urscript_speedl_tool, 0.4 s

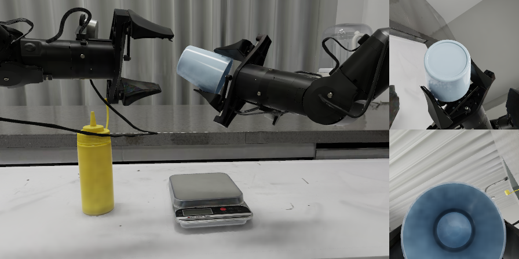R 30 15 550, -68 -17 72, -45 87 -22, 71. L -58 -4 520, 90 2 44, 26 -82 -50, 98. Camera 291, 0 21 98, 100 0 0

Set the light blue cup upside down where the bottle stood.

speedl(in_tool([0.000, 0.000, -0.001, 0.00, 0.00, 0.00]), a=5) # right
rq_move(84) # right
speedl(in_tool([-0.001, -0.002, 0.000, 0.01, 0.00, 0.01]), a=5) # left
rq_move(0) # left
